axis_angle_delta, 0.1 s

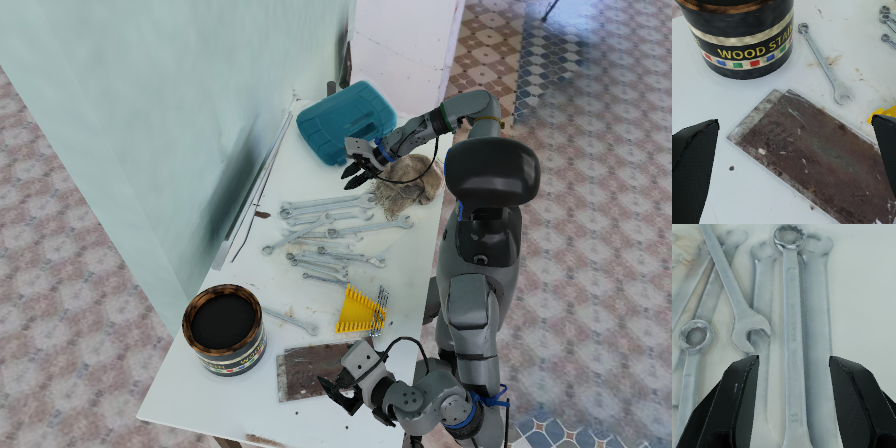R 297 -237 98, 69 31 -66, 40 -92 -2, 33. L 196 260 192, 78 -42 -46, -47 -88 0, 70. Camera 121 562 980, 15 -59 -79, -97 -24 0

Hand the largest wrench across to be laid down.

right position: -0.1 -0.1 -1.0; rotation: -0.71 0.70 0.00 1.1; gripper: 3.2
left position: 1.1 0.0 -0.9; rotation: 0.62 0.77 -0.18 3.9; gripper: 7.0
